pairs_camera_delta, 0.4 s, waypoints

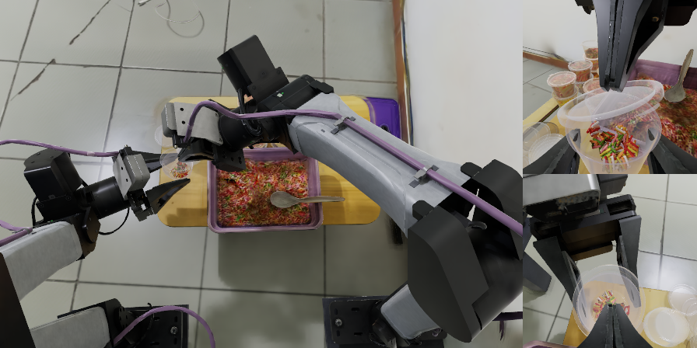R -120 -29 591, -81 34 49, -18 -92 34, 0. L -145 -6 628, 88 -37 29, 45 85 -27, 44. Camera 727, 2 -30 -95

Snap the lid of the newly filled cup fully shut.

R: position x=-3 y=+6 z=+4 rotation rx=+1.9 ry=+0.1 rz=+0.8 | L: position x=+0 y=+0 z=+0 rotation rx=+0.0 ry=-0.1 rz=+0.0 grip=-1
